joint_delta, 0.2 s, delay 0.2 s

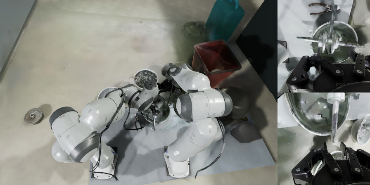R joints 23 4 -22 -137 44 127 -32, 464 -148 141, -8 54 -84, -2 84 54, 42. L joints -43 -14 -7 -147 -6 140 36, 294 -88 203, 5 -11 -99, 98 17 4, 76. Camera -157 24 1217, 50 -1 -87, -2 -100 0

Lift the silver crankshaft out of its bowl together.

R492536500527528458475499 L492533504526498485552499
